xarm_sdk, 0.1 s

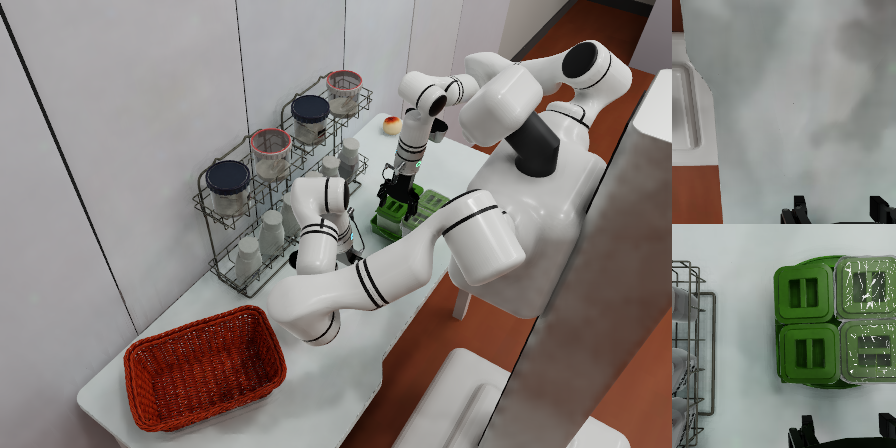R 283 -96 151, 11 -1 -99, -99 -2 -11, 61. L 277 111 155, 8 -34 -94, 100 3 7, 61. Camera -144 757 1102, 39 -56 -73, -82 -58 1
right.set_servo_cartesian([283.0, -96.3, 151.1, -173.9, -0.6, -88.6])
right.set_gripper_position(838)
left.set_servo_cartesian([277.3, 110.6, 154.5, 175.7, 20.0, 90.4])
left.set_gripper_position(837)

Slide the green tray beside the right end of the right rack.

right.set_servo_cartesian([282.1, -80.7, 108.9, -174.1, -0.1, -89.0])
right.set_gripper_position(850)
left.set_servo_cartesian([277.3, 110.9, 154.8, 175.7, 20.0, 90.4])
left.set_gripper_position(850)
